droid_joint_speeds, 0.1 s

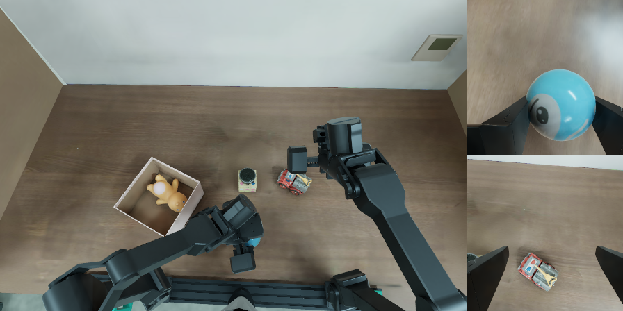R joints 15 70 65 -44 7 8, 329 -175 235, 66 6 -75, 8 -100 0, 86. L joints -53 78 34 -20 13 24, 144 -5 50, 8 -47 -88, -98 -18 1, 45. Camera 10 21 832, 45 3 -89, 3 -100 -2

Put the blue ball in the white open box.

[0.00, 0.00, 0.00, 0.00, 0.00, 0.00, 0.00, 0.53, -0.63, 0.34, -1.33, -0.10, -0.03, 1.00]
